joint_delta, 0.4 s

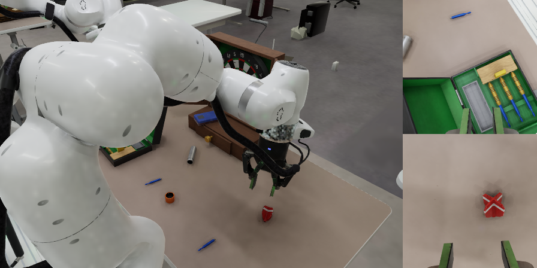R joints -48 -13 54 -133 12 118 -20, 448 -344 105, -13 -1 -99, 36 -93 -4, 46. L joints -40 -28 24 -139 -22 110 107, 351 201 215, -22 -48 -85, -91 42 0, 25. Camera -81 -697 720, 54 61 -58, 75 -66 0

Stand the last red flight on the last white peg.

R515509473490475525467499 L500500500500500500500499
